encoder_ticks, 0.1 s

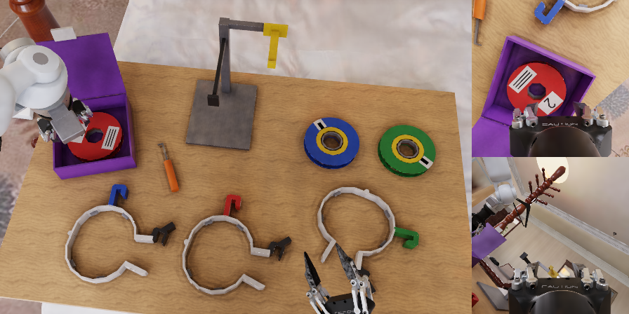R joints -97 53 23 117 -25 37 21, 372 -141 303, 76 53 38, 19 -74 64, 61. L joints -53 -42 103 -78 3 -16 62, 583 404 182, 17 18 -97, -71 70 0, 63. Camera 151 -32 1072, 44 7 -90, 17 -99 0
948,2652,2308,3377,1759,2472,2291,61,1449,1575,3220,1164,2079,1861,2750,63

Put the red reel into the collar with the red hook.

948,2652,2308,3377,1759,2472,2291,60,1472,1574,3225,1168,2092,1869,2726,64
